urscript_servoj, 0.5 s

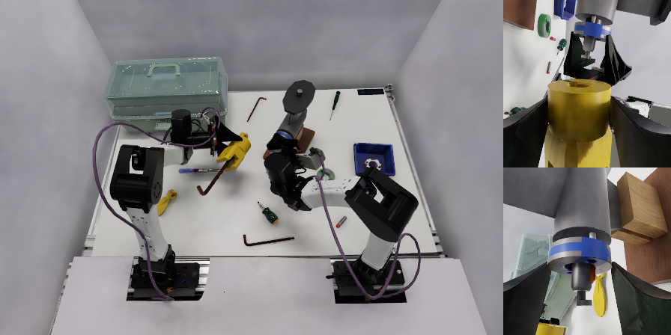R joints 50 102 47 37 64 79, 383 -59 154, 96 -26 -13, -23 -42 -88, 64. L joints -8 112 59 26 71 -72, 374 82 155, 17 -97 -15, 16 -13 98, 63. Camera -167 25 946, 50 2 -87, -1 -100 -2
servoj([0.8731, 1.7731, 0.8209, 0.6398, 1.1216, 1.3724]) # right
rq_move(56) # right
servoj([-0.1360, 1.9605, 1.0361, 0.4624, 1.2334, -1.2634]) # left
rq_move(59) # left

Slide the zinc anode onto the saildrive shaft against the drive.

servoj([0.8550, 1.7875, 0.8319, 0.6515, 1.1103, 1.3502]) # right
rq_move(185) # right
rq_move(189) # left
